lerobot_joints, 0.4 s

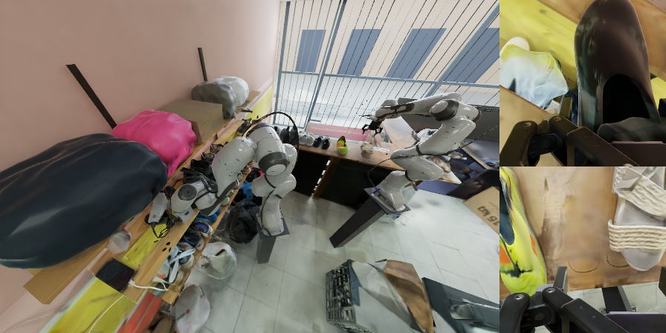R joints -79 18 60 -116 -19 124 -151, 539 -693 216, 0 0 -100, -64 -77 0, 89. L joints 3 -12 89 -141 -33 173 -145, -20 1072 225, 22 55 -80, 97 -7 23, 85. Camera -481 698 968, 72 -13 -69, -18 -98 0
{"right_j1.pos": -78.9, "right_j2.pos": 18.2, "right_j3.pos": 60.3, "right_j4.pos": -115.9, "right_j5.pos": -18.7, "right_j6.pos": 123.7, "right_j7.pos": -150.7, "right_grip.pos": 100, "left_j1.pos": 2.8, "left_j2.pos": -11.6, "left_j3.pos": 88.7, "left_j4.pos": -141.2, "left_j5.pos": -33.2, "left_j6.pos": 173.1, "left_j7.pos": -144.6, "left_grip.pos": 96}

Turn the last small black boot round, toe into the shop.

{"right_j1.pos": -78.9, "right_j2.pos": 18.2, "right_j3.pos": 60.3, "right_j4.pos": -115.9, "right_j5.pos": -18.7, "right_j6.pos": 123.7, "right_j7.pos": -150.7, "right_grip.pos": 100, "left_j1.pos": 2.7, "left_j2.pos": -11.6, "left_j3.pos": 88.6, "left_j4.pos": -141.1, "left_j5.pos": -33.3, "left_j6.pos": 173.2, "left_j7.pos": -144.5, "left_grip.pos": 33}
